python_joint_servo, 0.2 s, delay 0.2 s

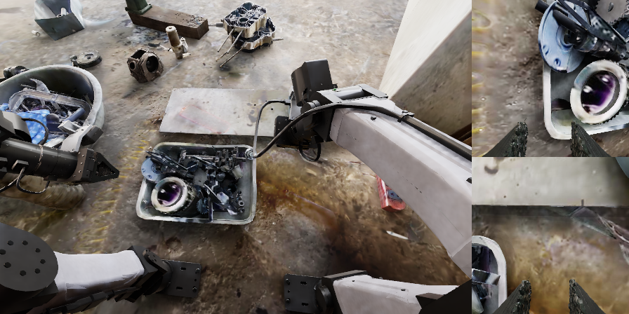R joints 15 91 67 -42 -5 15, 352 -89 114, 36 18 -92, 4 -98 -18, 29. L joints 48 88 71 -77 22 44, 208 339 135, 22 -31 -93, 4 -94 33, 33. Camera 58 -7 557, 46 9 -88, 10 -99 -5
right.servo_j([0.267, 1.583, 1.166, -0.741, -0.082, 0.270])
right.gripper.move(0.029)
left.servo_j([0.834, 1.541, 1.236, -1.349, 0.381, 0.761])
left.gripper.move(0.033)

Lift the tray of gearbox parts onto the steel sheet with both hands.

right.servo_j([0.334, 1.412, 0.990, -0.672, -0.214, 0.413])
right.gripper.move(0.030)
left.servo_j([0.855, 1.557, 1.150, -1.302, 0.416, 0.800])
left.gripper.move(0.032)
